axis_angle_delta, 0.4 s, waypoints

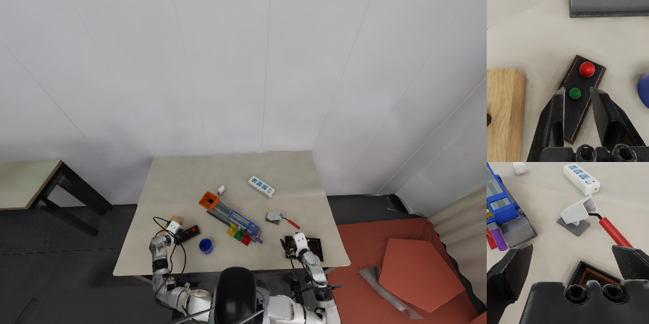R 290 -222 132, 79 38 -47, 43 -90 -1, 81. L 328 320 69, 61 -40 -69, -54 -84 1, 25. Camera -47 -39 1093, 65 4 -76, 3 -100 -3

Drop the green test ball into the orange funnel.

right position: 0.0 0.0 0.0; gripper: 8.0
left position: -0.6 0.7 -0.9; rotation: 0.01 0.92 0.40 1.2; gripper: 2.5
